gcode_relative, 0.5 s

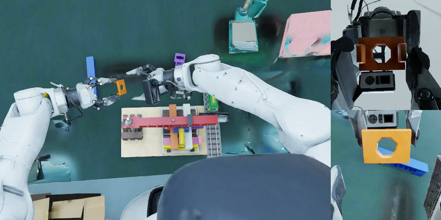R 485 137 202, 1 97 -25, 88 11 46, 75. L 479 186 201, 22 -96 -18, 88 12 46, 42. Camera 170 52 1050, 26 -2 -97, -7 -100 0

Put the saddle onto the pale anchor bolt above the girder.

T1 G91 G1 X0.1 Y10.6 Z-2.7 A0.0 B0.0 C0.0 S75.4
T2 G91 G1 X0.0 Y0.0 Z0.0 A0.0 B0.0 C0.0 S0.0
